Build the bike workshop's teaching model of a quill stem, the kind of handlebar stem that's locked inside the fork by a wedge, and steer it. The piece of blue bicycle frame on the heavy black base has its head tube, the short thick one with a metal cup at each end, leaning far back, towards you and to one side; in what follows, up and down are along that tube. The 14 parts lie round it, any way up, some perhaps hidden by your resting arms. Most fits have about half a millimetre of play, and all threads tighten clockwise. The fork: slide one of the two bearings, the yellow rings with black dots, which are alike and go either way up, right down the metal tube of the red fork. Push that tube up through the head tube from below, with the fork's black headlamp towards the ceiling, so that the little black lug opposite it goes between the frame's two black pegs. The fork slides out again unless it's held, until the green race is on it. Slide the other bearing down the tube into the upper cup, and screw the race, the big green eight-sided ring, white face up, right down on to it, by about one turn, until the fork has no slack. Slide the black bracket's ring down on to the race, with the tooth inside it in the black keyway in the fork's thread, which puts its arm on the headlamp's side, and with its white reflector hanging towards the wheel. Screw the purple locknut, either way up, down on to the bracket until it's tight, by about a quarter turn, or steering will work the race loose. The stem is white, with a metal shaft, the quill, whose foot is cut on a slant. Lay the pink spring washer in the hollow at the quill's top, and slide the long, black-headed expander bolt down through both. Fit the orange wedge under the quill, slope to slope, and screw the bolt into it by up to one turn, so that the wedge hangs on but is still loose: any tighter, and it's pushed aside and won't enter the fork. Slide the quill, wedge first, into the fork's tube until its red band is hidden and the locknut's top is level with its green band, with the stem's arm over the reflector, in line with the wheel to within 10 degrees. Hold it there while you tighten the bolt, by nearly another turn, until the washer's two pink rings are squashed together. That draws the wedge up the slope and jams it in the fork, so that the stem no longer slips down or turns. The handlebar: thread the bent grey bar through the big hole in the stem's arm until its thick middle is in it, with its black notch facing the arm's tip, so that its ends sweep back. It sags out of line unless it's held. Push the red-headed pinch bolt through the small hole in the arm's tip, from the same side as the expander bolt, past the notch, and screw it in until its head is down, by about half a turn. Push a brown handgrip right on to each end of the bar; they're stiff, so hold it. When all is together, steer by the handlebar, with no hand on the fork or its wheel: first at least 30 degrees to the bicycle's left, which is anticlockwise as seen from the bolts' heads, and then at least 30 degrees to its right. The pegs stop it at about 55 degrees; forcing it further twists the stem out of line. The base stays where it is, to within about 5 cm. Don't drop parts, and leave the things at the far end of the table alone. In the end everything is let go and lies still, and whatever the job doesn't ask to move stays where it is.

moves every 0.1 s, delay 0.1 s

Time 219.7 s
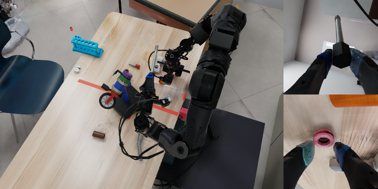C556 R542807487511597524408501539025e578728499 L509737435518472594506596527021e538732353

R499460491494496511490
R499459483489493520490
R501458485487491523490 L513507511
R499456492486491524490 L525513522e519514513
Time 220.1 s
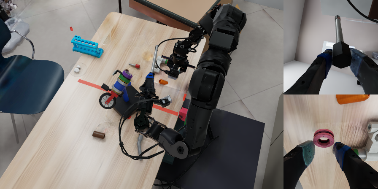C556 R542792481488599509406486532025e587716505 L510738436518473595504596526021e540733354

R496454503487490524490 L533514527501500498490e524517517
R496454507488489523490 L531512527502498498490
R494453511489487522490 L518507515
R494453514490486521490 L507501504
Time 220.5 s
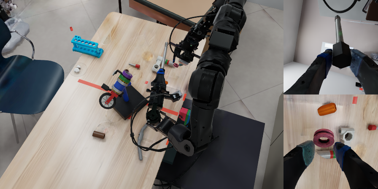C556 R540774481456588483411460524025e598694510 L522744446518472594506596527021e546738359

R492454517491485521490
R493456519492484520490 Le506503504
R492457520494483519490 Le507503505
R490458520495482519490
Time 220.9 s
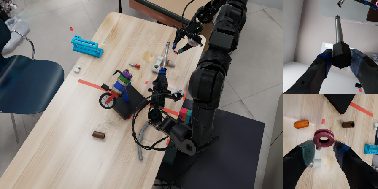C556 R537758485441570459420441514025e601679509 L521743446517472594506596527021e547738360

R488460518496480519490
R488461517497479519490
R486464511497479518490
R485467506498478518490
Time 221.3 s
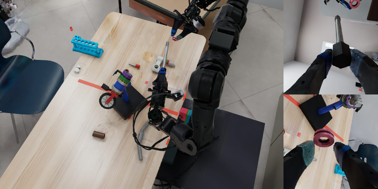C556 R534740489444547432438422497025e601682509 L521743446517472595506596527021e548739361

R484474497500477518490 Le508504506
R483480491502478517490 Le508504507
R485490483502486512490
R487498479502495507490
